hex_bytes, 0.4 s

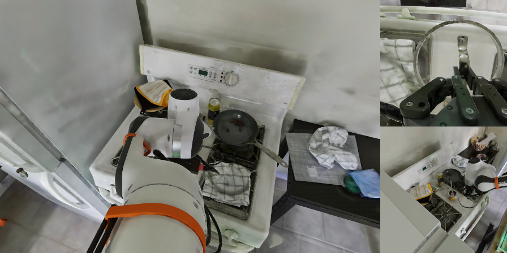R -31 697 349, -3 99 -11, -96 0 29, 16. Camera 816, 0 79 62, 100 0 0

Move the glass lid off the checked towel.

7D0835A64804809809FFD
